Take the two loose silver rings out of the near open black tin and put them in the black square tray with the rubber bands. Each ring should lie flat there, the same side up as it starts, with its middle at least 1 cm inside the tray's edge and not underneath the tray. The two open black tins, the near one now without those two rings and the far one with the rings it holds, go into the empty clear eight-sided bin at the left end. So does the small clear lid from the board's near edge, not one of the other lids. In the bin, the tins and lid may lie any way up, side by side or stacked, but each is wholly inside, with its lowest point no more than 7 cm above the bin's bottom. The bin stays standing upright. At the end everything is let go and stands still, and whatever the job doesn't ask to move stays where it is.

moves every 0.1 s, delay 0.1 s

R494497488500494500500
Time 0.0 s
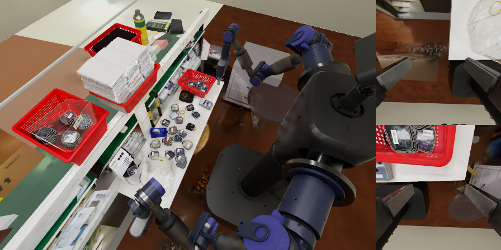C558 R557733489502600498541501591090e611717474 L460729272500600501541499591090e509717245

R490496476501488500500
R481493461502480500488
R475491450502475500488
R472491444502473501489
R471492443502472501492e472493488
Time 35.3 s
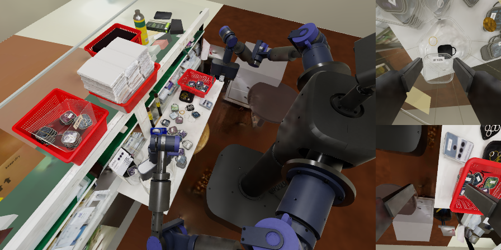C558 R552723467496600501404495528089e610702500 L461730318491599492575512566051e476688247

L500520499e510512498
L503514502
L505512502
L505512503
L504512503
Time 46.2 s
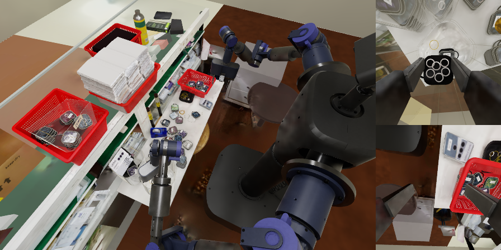C558 R552723467496600501404495528089e610702500 L460734318488599496574512566044e475687242

L502514502
L503512502
L504511503
L504511503
L503511502501500499490
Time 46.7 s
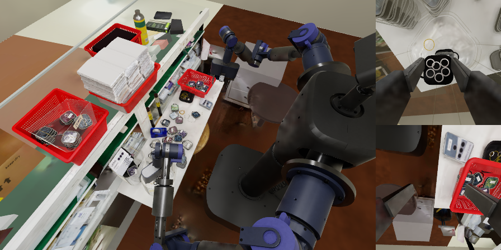C558 R552723467496600501404495528089e610702500 L461741320488599496574512566044e478690241

L502511502502500497490
L504510503505500494490
L505509504507500492490
L503506501504500495514
L501502500501500498514
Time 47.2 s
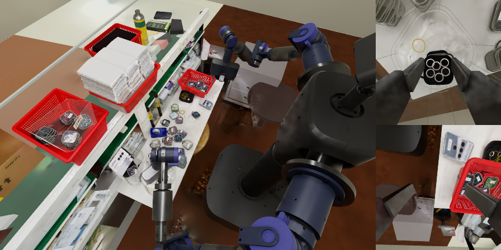C558 R552723467496600501404495528089e610702500 L463746322496600503575501566047e480693238

L500500500500500500507
hold
hold
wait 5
L500490500500500500506
L500479500500500500506
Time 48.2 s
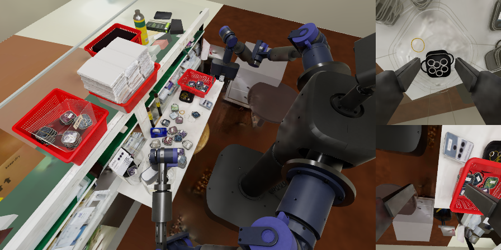C558 R552723467496600501404495528089e610702500 L464746322497600504575500566059e480692238

L500470501
L500465501
L499454501500500500512
L499446501500500500512
L499446501501500500519e491487522
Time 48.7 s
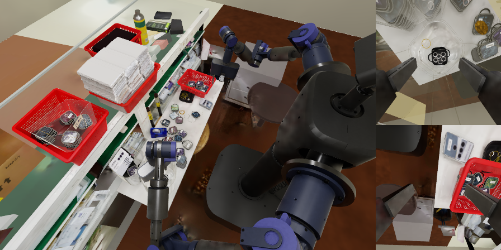C558 R552723467496600501404495528089e610702500 L463727321497600503574500567073e475687242

L500449501501501500516e493488523
L501462502
L500472502
L500486500
L500496500
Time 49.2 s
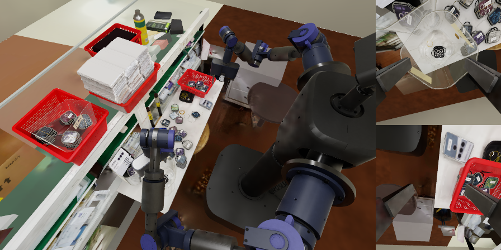C558 R552723467496600501404495528089e610702500 L463707322497600504575500566091e471681250

hold
hold
hold
hold
hold
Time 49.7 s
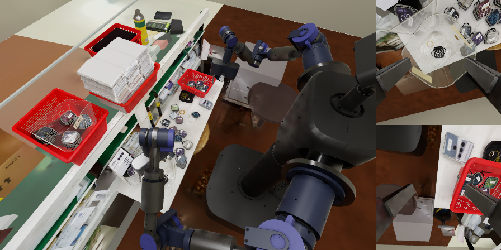C558 R552723467496600501404495528089e610702500 L463706322497600504575500566091e471680251

hold
hold
hold
hold
hold
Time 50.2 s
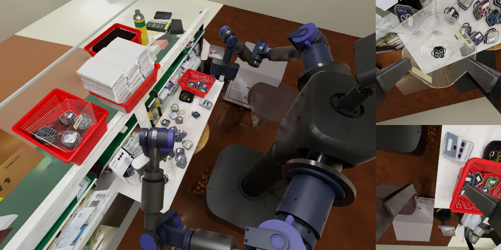C558 R552723467496600501404495528089e610702500 L463706322497600504575500566091e471680251

hold
hold
hold
hold
hold
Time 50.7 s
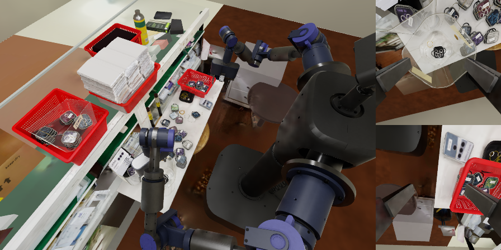C558 R552723467496600501404495528089e610702500 L463706322497600504575500566091e471680251

done
